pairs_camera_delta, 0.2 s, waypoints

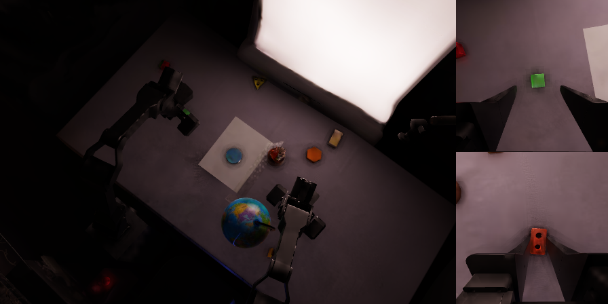R 216 180 1284, 22 5 97, 74 65 -20, 22. L -154 -127 1329, 23 7 97, 68 70 -21, 75. Camera 1297, 0 -29 -96

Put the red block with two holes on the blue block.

R: position x=+3 y=-2 z=-4 rotation rx=+0.0 ry=+0.0 rz=-0.1 grip=-22 | L: position x=+0 y=+0 z=+0 grip=+1
